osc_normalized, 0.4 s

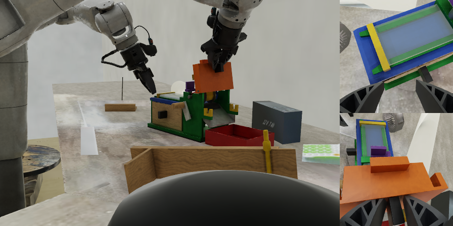R 583 -120 224, 10 63 -77, 96 13 23, 19. L 445 88 135, 46 -3 -89, -8 -100 0, 49. Camera 49 -1060 294, 37 91 -19, 93 -37 0

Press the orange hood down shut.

[0.022, -0.061, 0.009, -0.031, -0.013, -0.019, 0.72, 0.000, 0.000, 0.000, 0.000, 0.000, 0.000, -0.12]
